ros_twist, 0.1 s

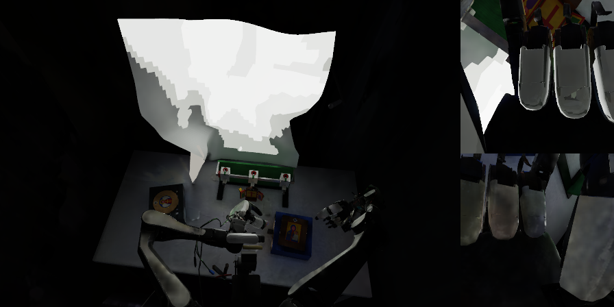R 350 -347 133, 21 98 -1, -16 5 99, 24, tips 44 97 69, 47 47 75, 26 76 7, 41 75 -7, 54 72 -21. L 337 -104 164, 27 -95 -17, 87 32 -39, 39, tips 45 -102 69, 44 -38 72, 25 -71 7, 30 -78 -17, 50 -69 -22. Camera -93 22 1288, 56 0 -83, -2 -100 -2

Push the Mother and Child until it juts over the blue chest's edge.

right_twist: {linear: {x: -0.066, y: -0.092, z: -0.093}, angular: {x: -0.22, y: 0.13, z: 0.20}}
right_gripper: {position: 0.031}
right_thumb: {thumb_x: 0.000, thumb_y: 0.000, thumb_z: 0.000}
right_index: {index_x: 0.000, index_y: 0.000, index_z: 0.000}
right_middle: {middle_x: 0.000, middle_y: 0.000, middle_z: 0.000}
right_ring: {ring_x: 0.000, ring_y: 0.000, ring_z: 0.000}
right_little: {little_x: 0.000, little_y: 0.000, little_z: 0.000}
left_twist: {linear: {x: -0.009, y: -0.044, z: -0.018}, angular: {x: 0.35, y: -0.22, z: -0.45}}
left_gripper: {position: 0.045}
left_thumb: {thumb_x: 0.000, thumb_y: 0.000, thumb_z: 0.000}
left_index: {index_x: 0.000, index_y: 0.000, index_z: 0.000}
left_middle: {middle_x: 0.000, middle_y: 0.000, middle_z: 0.000}
left_ring: {ring_x: 0.000, ring_y: 0.000, ring_z: 0.000}
left_little: {little_x: 0.000, little_y: 0.000, little_z: 0.000}
